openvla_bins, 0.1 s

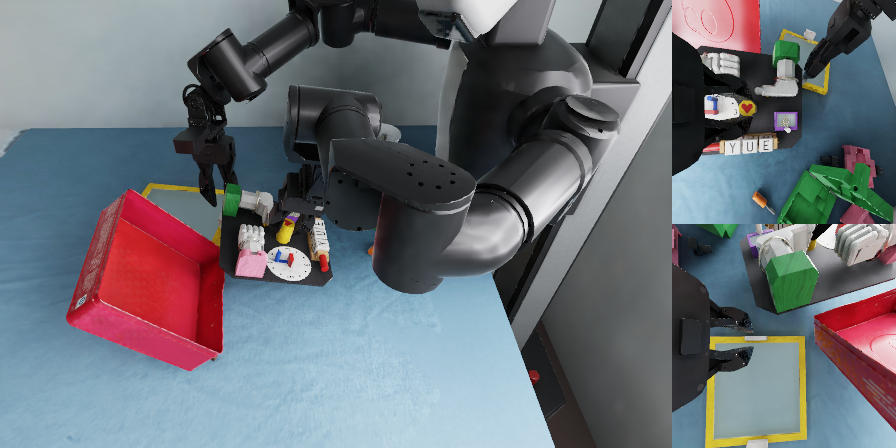R -275 -50 1002, -3 84 54, -99 -10 10, 27. L -104 12 867, -36 47 81, 93 14 33, 28. Camera 724, 0 -73 -68

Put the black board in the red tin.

128 128 128 128 128 128 77 126 128 123 127 126 131 0
